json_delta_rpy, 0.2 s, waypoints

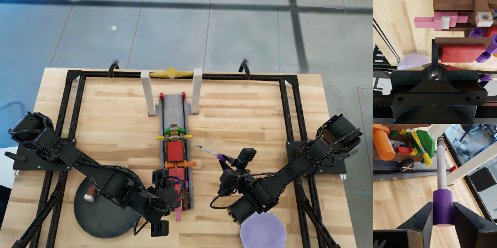R -38 -144 132, 75 53 -40, 64 -40 66, 19. L -191 16 163, -1 -67 -74, 100 4 -4, 8. Camera -307 -1 1037, 40 -1 -92, 1 -100 2

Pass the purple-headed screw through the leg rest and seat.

{"right": {"position": {"x": -10.8, "y": 3.4, "z": -0.3}, "rotation": {"roll": -1.1, "pitch": -2.0, "yaw": 2.3}, "grip": 0.00}, "left": {"position": {"x": -5.3, "y": -11.2, "z": -7.4}, "rotation": {"roll": -1.9, "pitch": 0.1, "yaw": 1.5}, "grip": 0.00}}
